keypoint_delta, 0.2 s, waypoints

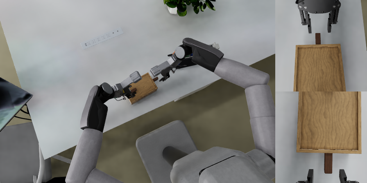R 131 1019 320, -36 91 -22, -51 1 86, 41. L -31 981 227, 46 85 25, 49 -1 -87, 42. Camera 1120, 0 98 22, 100 0 0

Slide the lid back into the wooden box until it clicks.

R514461509501501497497500504 L485460491498501502497500501
